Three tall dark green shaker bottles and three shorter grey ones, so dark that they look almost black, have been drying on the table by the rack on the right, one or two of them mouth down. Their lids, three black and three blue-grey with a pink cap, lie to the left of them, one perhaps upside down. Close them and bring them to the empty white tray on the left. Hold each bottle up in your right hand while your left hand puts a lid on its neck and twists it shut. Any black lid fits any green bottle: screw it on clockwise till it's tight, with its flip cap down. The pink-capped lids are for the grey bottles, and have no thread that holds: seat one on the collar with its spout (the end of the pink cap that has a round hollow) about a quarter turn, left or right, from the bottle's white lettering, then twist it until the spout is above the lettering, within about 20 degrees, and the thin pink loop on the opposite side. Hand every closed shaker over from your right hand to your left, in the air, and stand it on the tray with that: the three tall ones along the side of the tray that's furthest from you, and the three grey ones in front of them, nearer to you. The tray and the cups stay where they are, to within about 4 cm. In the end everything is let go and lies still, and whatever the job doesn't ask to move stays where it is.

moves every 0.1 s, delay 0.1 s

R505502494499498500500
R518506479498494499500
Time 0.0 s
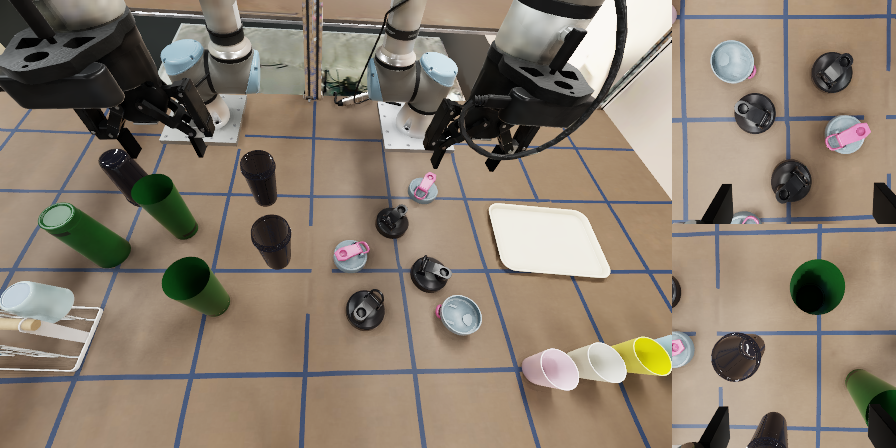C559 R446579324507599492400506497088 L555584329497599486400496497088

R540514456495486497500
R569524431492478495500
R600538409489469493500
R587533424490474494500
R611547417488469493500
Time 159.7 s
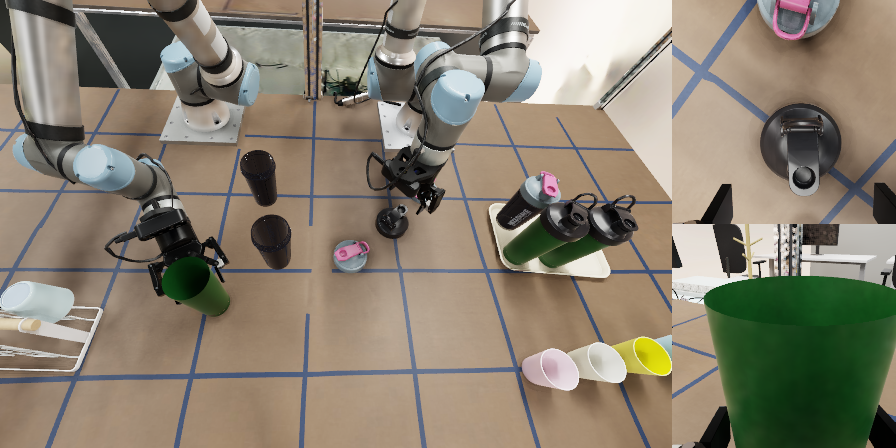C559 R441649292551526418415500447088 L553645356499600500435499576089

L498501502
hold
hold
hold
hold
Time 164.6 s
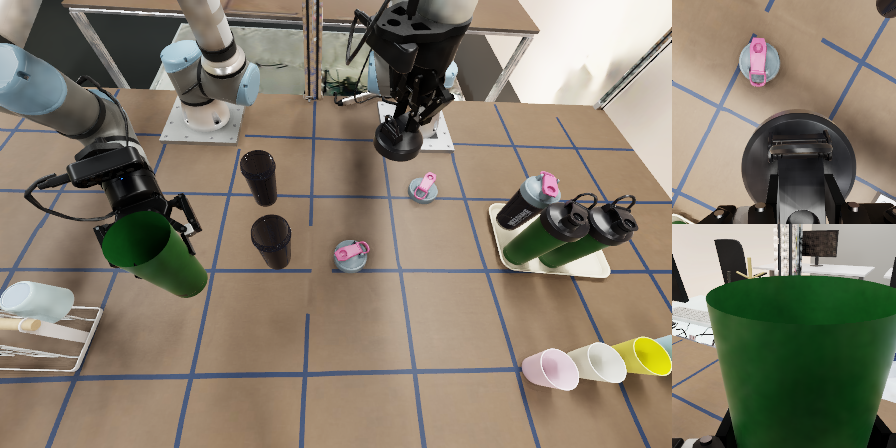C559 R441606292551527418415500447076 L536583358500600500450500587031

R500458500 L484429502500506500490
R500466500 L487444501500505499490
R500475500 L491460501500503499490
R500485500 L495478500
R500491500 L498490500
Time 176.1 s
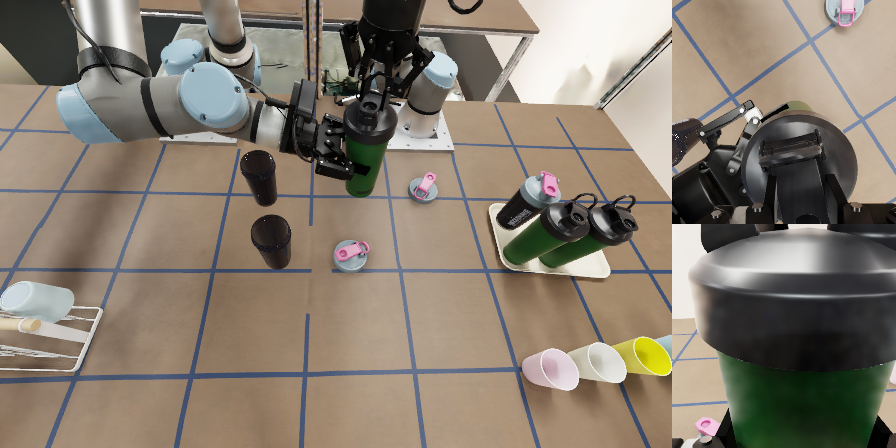C559 R526601353597525495494500400076 L519572353500600499585500447034

L500499502
L500499502500500500540
L500499501500500500540
L500499501500500500540
L500499501500500500540
L507486499500500500540
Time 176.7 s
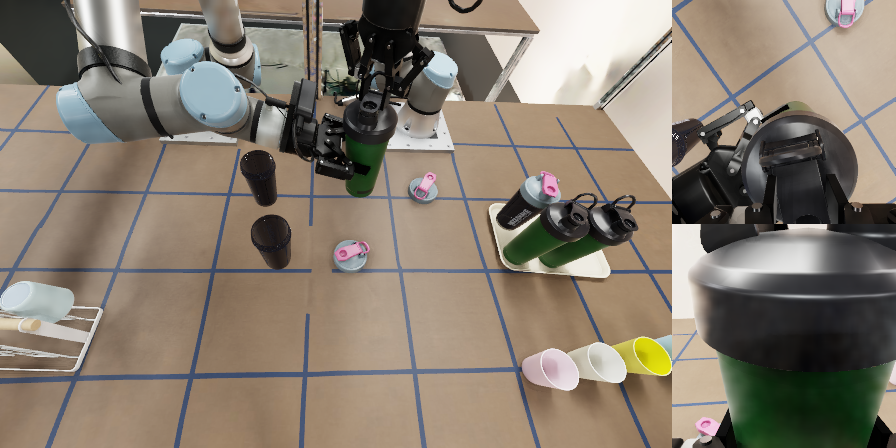C559 R526601353597525494494499400076 L519572353500600499585499447043

L513474496500500500538
L523465493502500506522
L530460490504500513515
L535461488507500520515
L537463487508500525507
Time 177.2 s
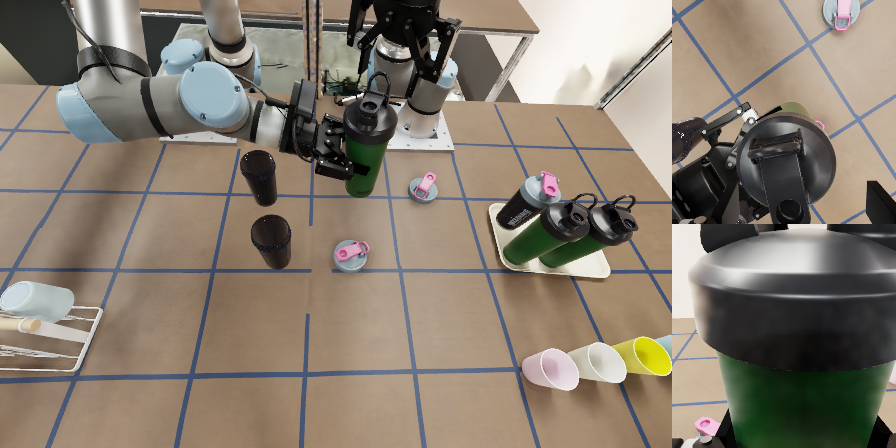C559 R526602353597525494494499400076 L524564352496600501585504447085

L539464486509500528500
L540466485509500529500
L541467484509500530500
L542468484509499530500
L532476488515480520500
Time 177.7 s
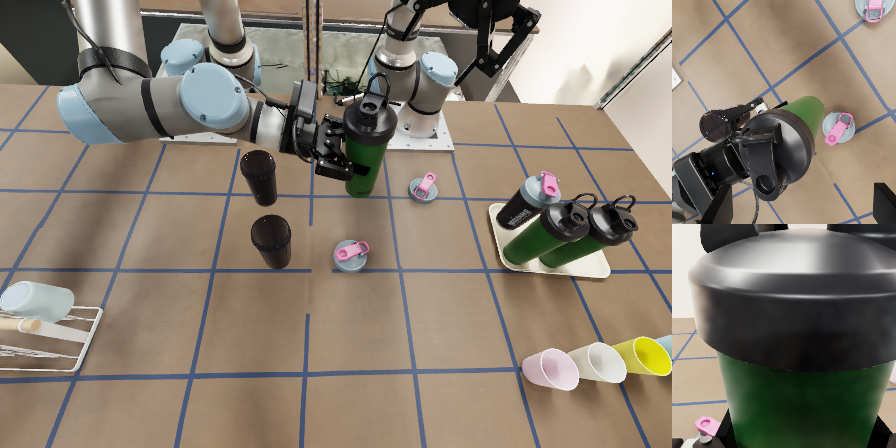C559 R526602353597526494494500400076 L535553349468594510579532448089

L522484491522461510500
L513491494521463503500
L507496496516471500500
L504499497510482499500
L503500498505491500500
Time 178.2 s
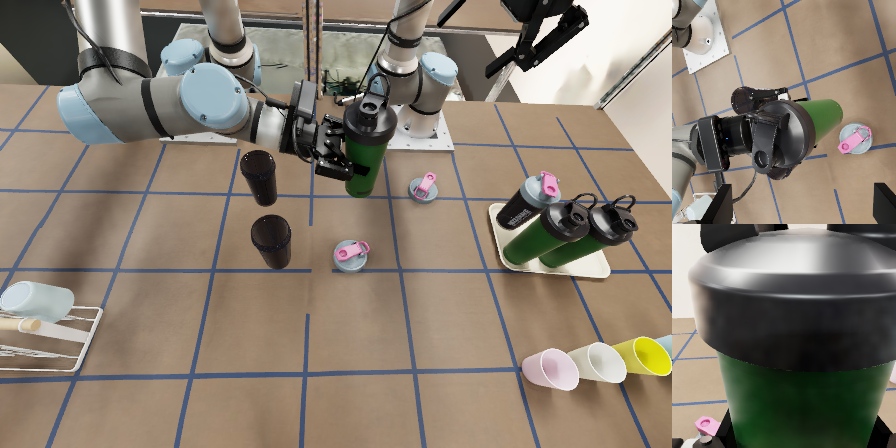C559 R526602353597526494494500400076 L541548347453587514585549478089

L502501498503496500500
L502501498
L501501498
hold
hold
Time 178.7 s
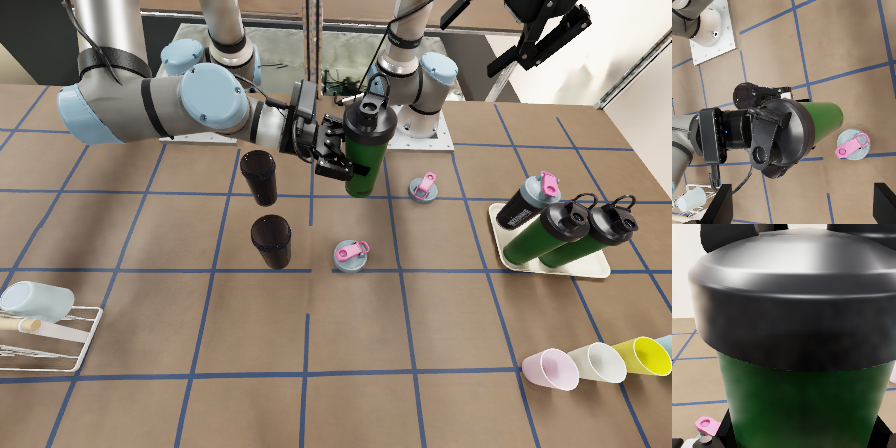C559 R526602353597526494494500400076 L542548346453587515586549485089

hold
L500506499502498501500
L499522496509492503500
L497546493520483507500
L495573490534473511500
L493596490547464513500
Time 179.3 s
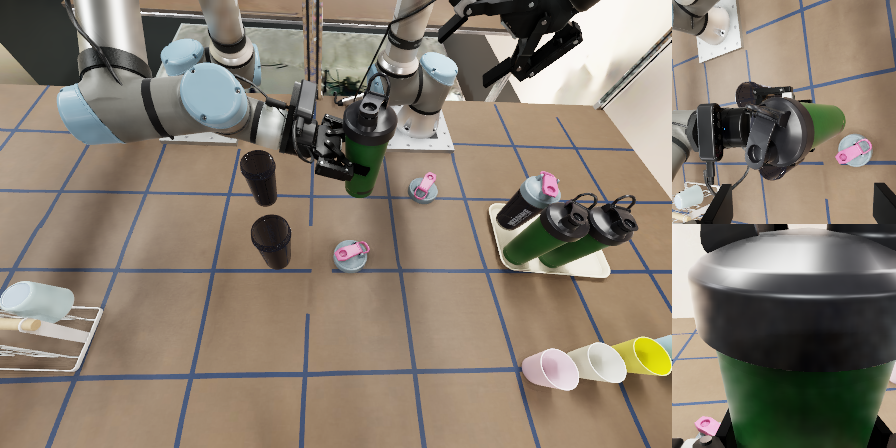C559 R526602353597526494494500400076 L542553345449584518585552494089

L491613493559457515500
L489621499567452515500
L488622506573451514500
L487615512574453513500
L487601516570458512500
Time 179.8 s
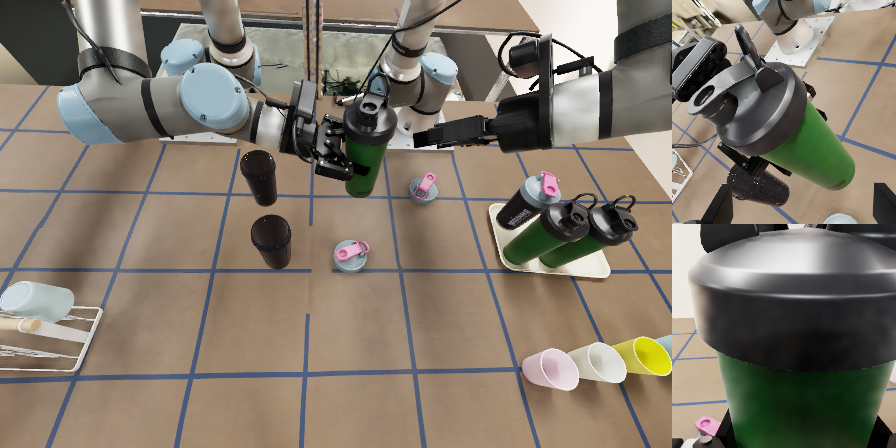C559 R526602353597526494494500400076 L539586343426558534564547561089

L487583517561465510500
L490561515547475507500
L493539511531484505500
L495522508518491503500
L497511505509495501500
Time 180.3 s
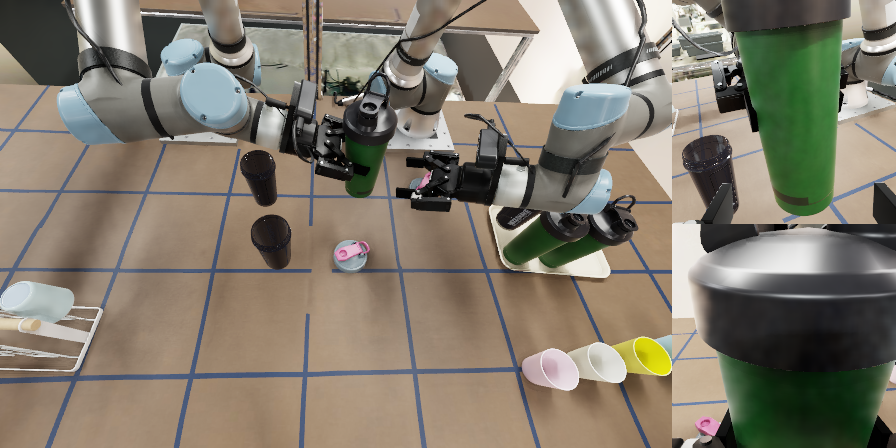C559 R526602353597526494494500400076 L536609347410530531534506594089

L498506503505498501500
L499503502
L499502501
hold
hold
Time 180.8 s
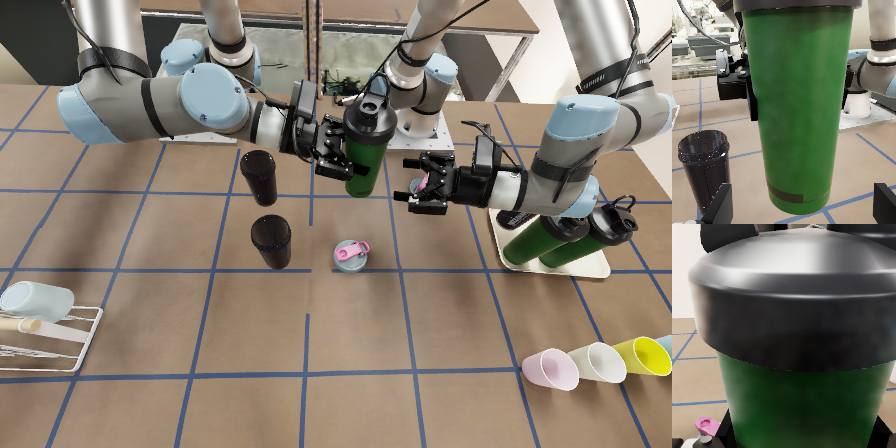C559 R526602353597526494494500400076 L536611348409527530531500595089

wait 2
L481506506500500499500
L446518518500500497500
L428523526501500497500
L436519524
L455513518
L474507511
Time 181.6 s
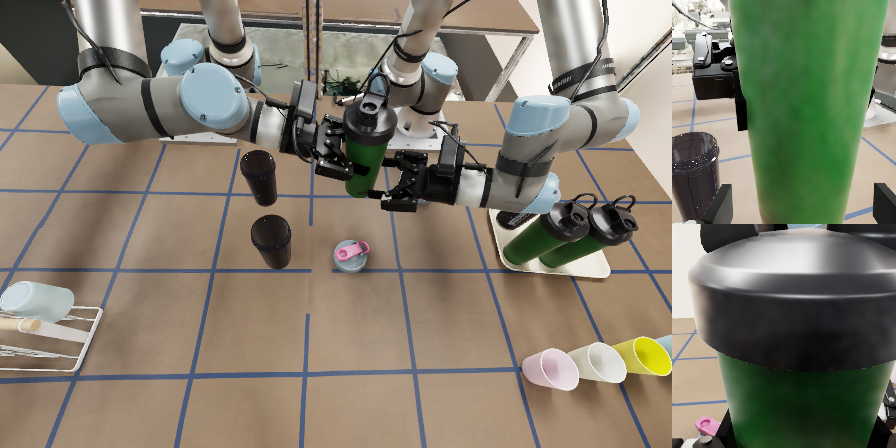C559 R526602353597526494494500400076 L522616352409528531531498595089

L487503506
L494501503
L497500501
hold
hold
